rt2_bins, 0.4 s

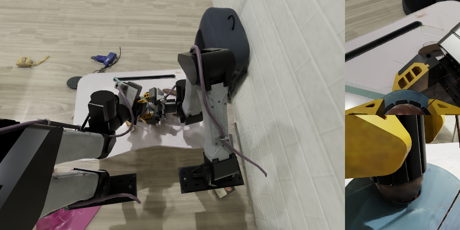R 284 37 49, 8 99 -13, 100 -8 -2, 69. L 288 47 116, 73 -50 -46, -56 -83 1, 31. Camera -22 -4 650, 40 -11 -91, -13 -99 7

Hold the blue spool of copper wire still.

0 128 128 129 128 126 128 180 127 128 140 128 128 128 255
